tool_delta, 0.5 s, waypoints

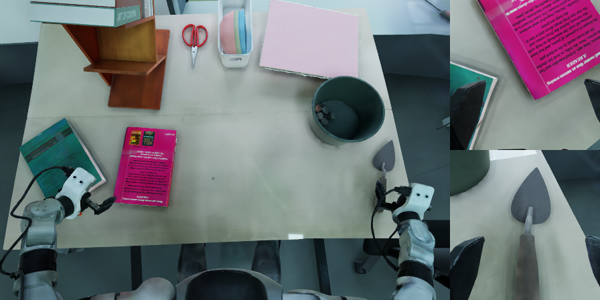R 453 773 109, 18 56 81, 98 -1 -21, 83. L -335 730 97, 33 83 46, 82 -1 -57, 84. Camera 855, -2 96 27, 100 2 0

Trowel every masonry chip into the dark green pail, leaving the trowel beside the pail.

R500497502501499500501 L500500500500500500501
